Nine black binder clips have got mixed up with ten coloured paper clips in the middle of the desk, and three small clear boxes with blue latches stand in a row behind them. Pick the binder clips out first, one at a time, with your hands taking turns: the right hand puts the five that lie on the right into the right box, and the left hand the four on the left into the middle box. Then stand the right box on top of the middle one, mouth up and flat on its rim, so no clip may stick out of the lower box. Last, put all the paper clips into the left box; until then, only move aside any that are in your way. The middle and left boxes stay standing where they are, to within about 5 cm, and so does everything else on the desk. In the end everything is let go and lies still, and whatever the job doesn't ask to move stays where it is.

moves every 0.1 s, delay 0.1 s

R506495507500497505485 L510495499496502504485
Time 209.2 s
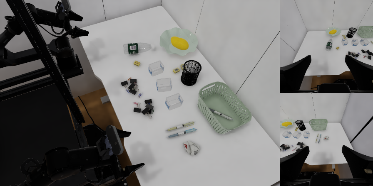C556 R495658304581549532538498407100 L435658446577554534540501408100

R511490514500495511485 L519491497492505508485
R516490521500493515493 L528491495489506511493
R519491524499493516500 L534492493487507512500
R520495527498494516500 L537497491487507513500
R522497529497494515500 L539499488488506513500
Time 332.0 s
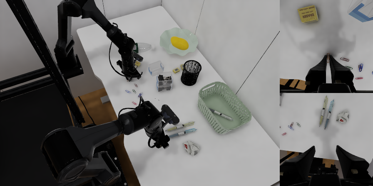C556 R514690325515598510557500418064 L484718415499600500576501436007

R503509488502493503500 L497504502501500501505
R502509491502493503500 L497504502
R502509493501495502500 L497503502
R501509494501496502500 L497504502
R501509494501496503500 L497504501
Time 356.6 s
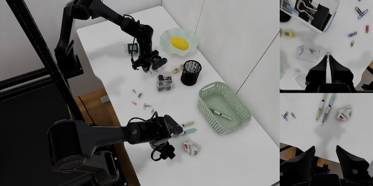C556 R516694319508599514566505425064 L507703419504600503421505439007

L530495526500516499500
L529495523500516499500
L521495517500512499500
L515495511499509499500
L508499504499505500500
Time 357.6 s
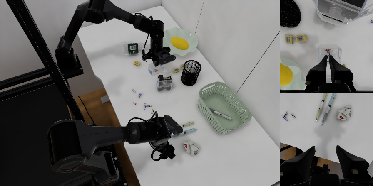C556 R516694319508599514566505425064 L518709429504600503410505457007

L501506498499500499514
L501501498499500499507
L502497498
L502496498
L502496498
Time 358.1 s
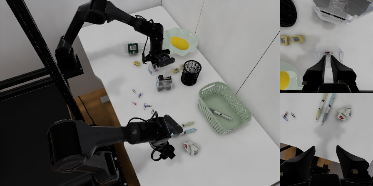C556 R516694319508599514566505425064 L518710429504600503410505457014

L502496498
L502496498
L502497499
L502497499
L500479498
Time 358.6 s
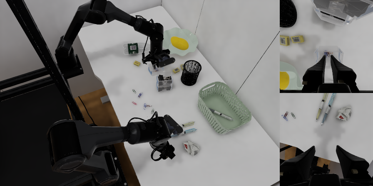C556 R516694319508599514566505425064 L518710429505600502410505457014

L498462498
L488465486499498500500
L478475475499497500500
L473488468499496501500
L469498465500496503500
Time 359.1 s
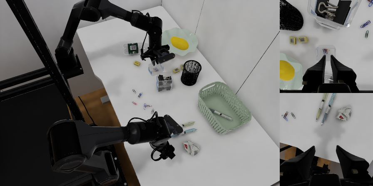C556 R516694319508599514566505425064 L514700423505600502411505455014

L470501465500495502500
L472501466500495501500
L473503467500495500509
L473505468500496500509
L475506470500496500505
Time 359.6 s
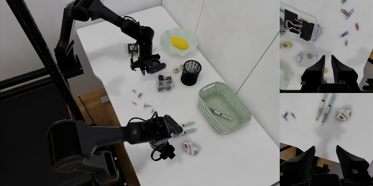C556 R516694319508599514566505425064 L501702407501600501413502450022

L482504480501497500500
L486504484501497500500
L487504486
L487504486
L489503488501498499500
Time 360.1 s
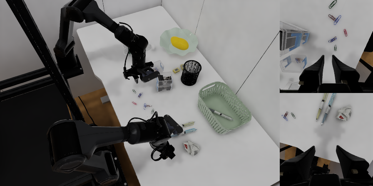C556 R516694319508599514566505425064 L495704400500600502415500448022

L491502491
L493502493
L494501494
L494501495501499499500
L494501495
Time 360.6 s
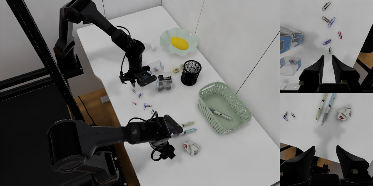C556 R516694319508599514566505425064 L492706397499600502416500446022

L494501495
L496500497
L498499499
L499498501
L499498501
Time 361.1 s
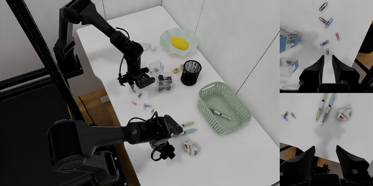C556 R516694319508599514566505425064 L491706395499600502416501445022

hold
hold
hold
hold
hold
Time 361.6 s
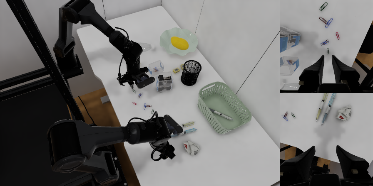C556 R516694319508599514566505425064 L491706395500600503416502446022

L500511500
L500519500
L500523501
L500523501
L499521501
L500519501
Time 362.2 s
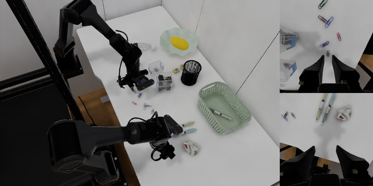C556 R516694319508599514566505425064 L491712395502600502416503446022

L500517502
L499516502
L499514502
L499514503
L499514503
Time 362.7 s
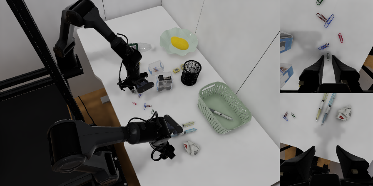C556 R516694319508599514566505425064 L491716395502600502416503446022

L499512503
L499509503
L499507503
L499507503
L499507503
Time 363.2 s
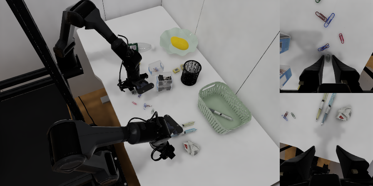C556 R516694319508599514566505425064 L491717395502600502416502446022

L499505503
L500503502
L499503501500499501484
L499502501500499501484
L499502501500499501494
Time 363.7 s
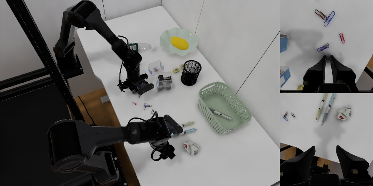C556 R516694319508599514566505425064 L491718395501600502416502446007

L499502501
L499502501
L500502501
L500502501
L500502501
L500502501
L500502501
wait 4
L499483501
L499464501
L509454511500503500500
L520447519499506498500
L527459525499509496500
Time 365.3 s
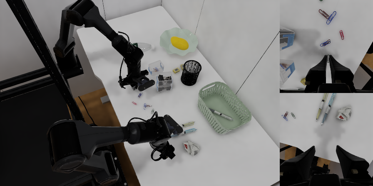C556 R516694319508599514566505425064 L494708400500600504415502447007

L528472529499510496500
L528481529499510497500
L519485518499508498500
L519489518499508498500
L521492521499509498500
